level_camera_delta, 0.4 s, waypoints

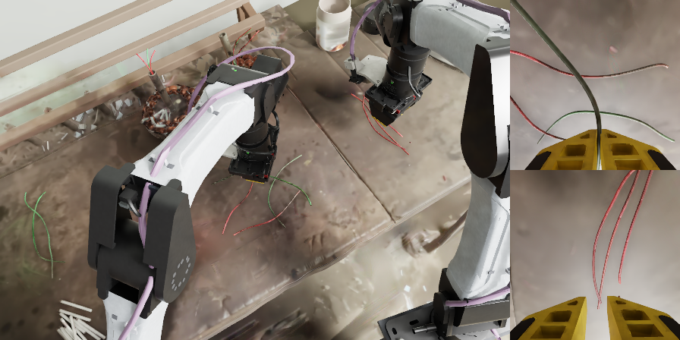R 193 642 444, 0 100 -1, 76 0 66, 14. L -59 654 340, 0 100 -1, 26 1 97, 1. Camera 714, -9 88 47, 99 10 0

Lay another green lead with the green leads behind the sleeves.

R500502499499500500501 L499502500500500501499
